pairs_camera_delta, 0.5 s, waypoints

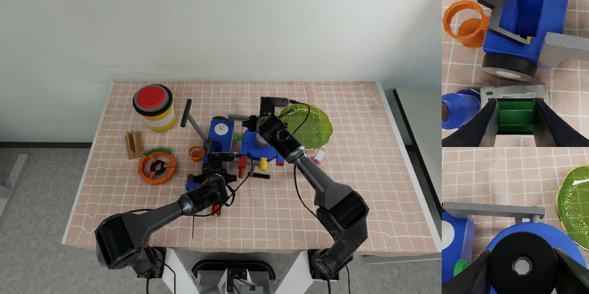R 146 -86 852, 6 -16 99, 100 6 -5, 48. L -23 97 861, -4 -7 100, 100 -2 4, 28. Camera 947, -2 -47 -88

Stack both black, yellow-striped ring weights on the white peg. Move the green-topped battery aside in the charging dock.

R: position x=-85 y=-38 z=+17 rotation rx=+1.6 ry=-8.4 rz=-14.2 grip=-43 | L: position x=+2 y=-6 z=-63 rotation rx=-6.5 ry=+6.6 rz=+15.1 grip=-28
